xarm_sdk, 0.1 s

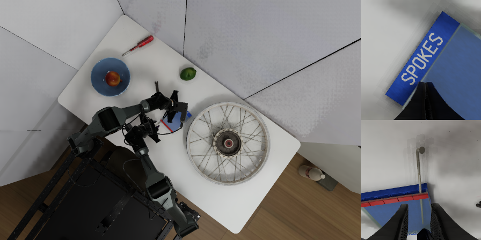R 281 92 67, 38 -12 -92, 36 93 2, 19. L 417 50 30, 15 -32 -94, -90 -43 -1, 0. Camera 319 -30 1371, 4 3 -100, 60 -80 0
right.set_servo_cartesian([280.6, 92.2, 67.3, 178.5, 23.7, 158.3])
right.set_gripper_position(160)
left.set_servo_cartesian([417.2, 50.4, 29.8, -179.6, -20.6, -64.9])
left.set_gripper_position(0)

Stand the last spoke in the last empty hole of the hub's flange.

right.set_servo_cartesian([283.8, 92.6, 69.6, 181.5, 25.8, 161.0])
left.set_servo_cartesian([411.1, 55.5, 14.1, -180.5, -19.1, -64.6])
